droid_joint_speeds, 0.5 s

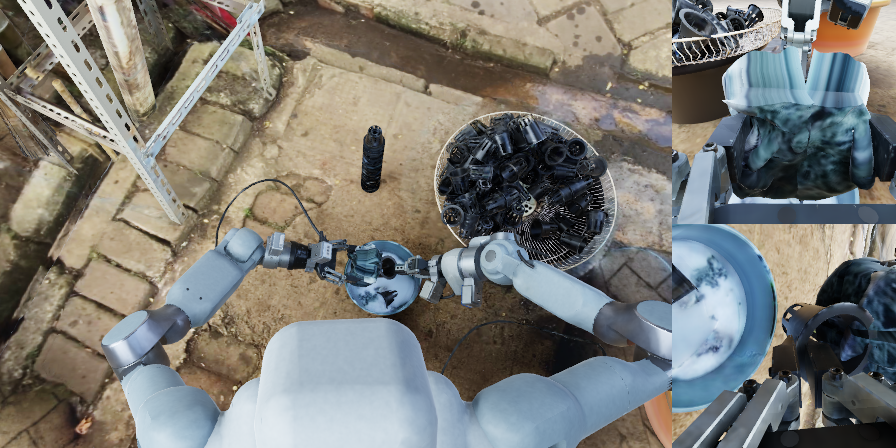R joints -19 30 -57 88 -60 31 9, 395 -125 203, 17 76 -63, 5 64 77, 7. L joints 28 -61 36 -58 -38 -24 61, 399 -68 233, -12 -97 -21, -99 12 1, 64. Camera -4 2 1545, 36 0 -93, -4 -100 -2

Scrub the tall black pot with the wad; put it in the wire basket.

[0.11, -0.09, -0.10, 0.08, 0.05, 0.00, 0.00, 1.00, 0.02, -0.13, -0.05, 0.32, 0.02, -0.18, 0.14, 0.47]
